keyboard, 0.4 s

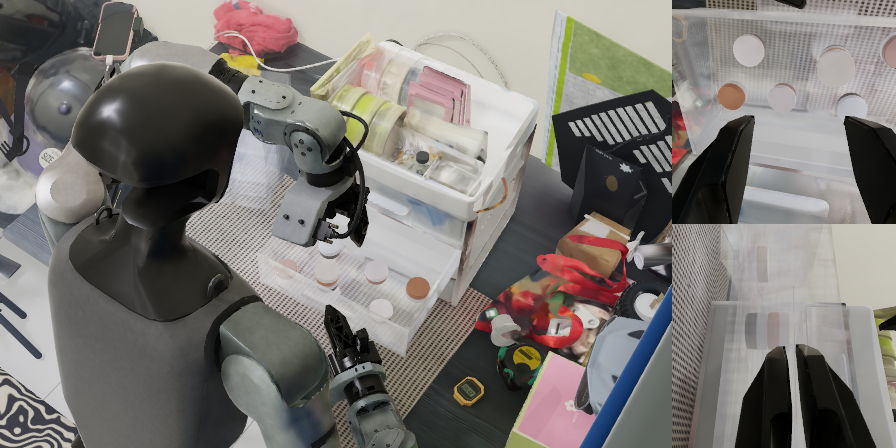R -5 985 593, -34 1 94, 0 -100 1, 4. L 4 892 652, 14 99 -9, -85 17 50, 47. Camera 1093, 0 80 60, 100 0 0

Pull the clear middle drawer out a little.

R> d2 w2 x4 L> x1
